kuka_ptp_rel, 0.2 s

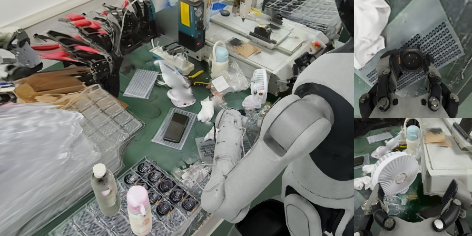R joints -127 -67 94 -135 -73 5 13, 359 -244 195, 96 15 -25, 15 -99 1, 120. L joints 74 -58 -44 -110 64 -15 -67, 305 88 16, 20 -32 -93, -89 -46 -3, 45. Camera -245 772 1075, 55 -41 -72, -60 -80 0

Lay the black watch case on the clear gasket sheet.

L: PTP_REL {A1 -0.08, A2 0.00, A3 0.03, A4 0.22, A5 0.01, A6 -0.55, A7 0.19}
L: GRIP(66.2)
